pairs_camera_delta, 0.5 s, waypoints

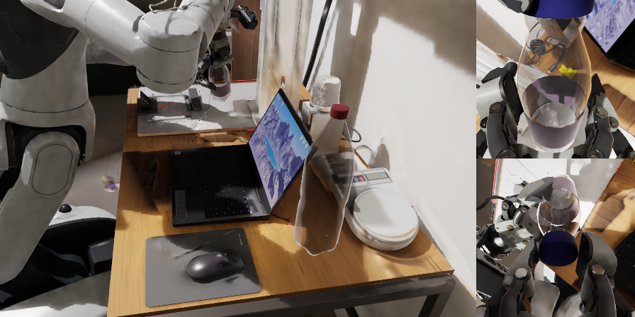R -56 -286 1120, 3 37 93, 52 79 -33, 43. L -50 -246 1196, 87 44 -22, -49 81 -33, 71. Camera 624, 3 -84 -54

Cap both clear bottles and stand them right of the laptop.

R: position x=-4 y=+1 z=-2 rotation rx=-0.4 ry=-0.8 rz=+0.0 grip=-11 | L: position x=+0 y=+1 z=+6 rotation rx=+0.4 ry=-0.7 rz=+0.1 grip=+39
